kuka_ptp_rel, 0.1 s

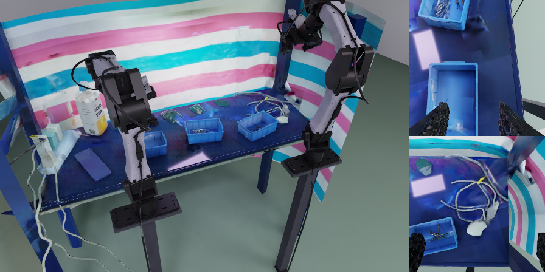R joints -13 76 99 -83 -7 -11, 277 -350 310, 51 2 -86, 0 -100 -2, 94. L joints 5 86 76 -86 34 100, 238 237 180, -4 -57 -82, -100 6 1, 43. Camera -679 386 842, 72 -29 -63, -37 -93 1

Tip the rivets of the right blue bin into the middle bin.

L: PTP_REL {A1 0.04, A2 0.07, A3 0.01, A4 -0.04, A5 -0.02, A6 0.03}
L: GRIP(44.1)
